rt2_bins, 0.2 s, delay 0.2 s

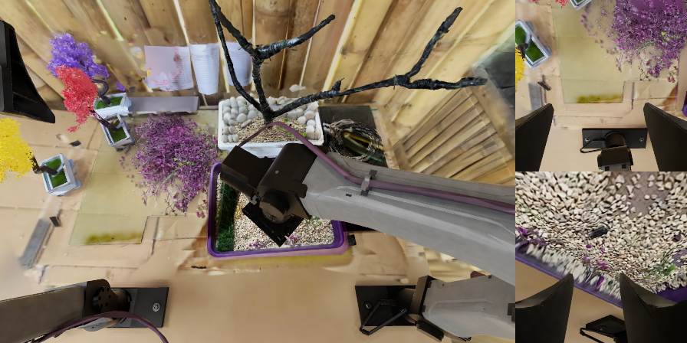R 152 -52 55, 2 3 -100, 73 -69 -1, 44. L 274 352 304, 47 0 -88, -1 -100 -1, 87. Camera 66 6 547, 42 0 -91, -1 -100 -1

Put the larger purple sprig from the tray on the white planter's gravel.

0 128 128 128 128 128 128 127 128 128 128 128 128 128 0
